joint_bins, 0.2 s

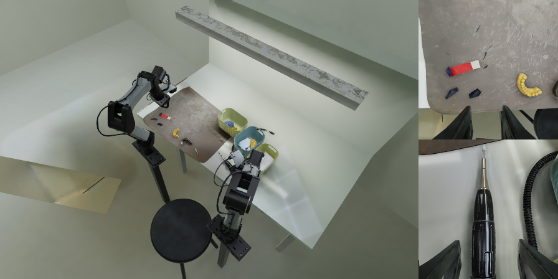R joints 24 91 42 -14 -31 -51, 261 -97 44, 12 63 -77, 99 -15 4, 54. L joints 26 65 60 -70 5 21, 205 392 170, 27 3 -96, 8 -100 -1, 29. Camera -263 -464 1207, 39 41 -82, 73 -68 0

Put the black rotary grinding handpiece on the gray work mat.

130 135 131 133 129 130 142 128 128 128 128 128 128 76
